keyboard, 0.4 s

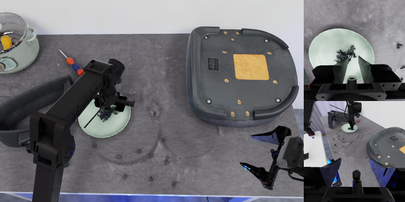R 261 667 213, -70 57 43, 52 -1 86, 87. L -161 818 424, 1 100 -1, 97 -1 -23, 31. Camera 850, -2 87 49, 100 2 0

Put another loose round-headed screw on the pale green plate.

L> a33 r18 s71 i4 q13 z2
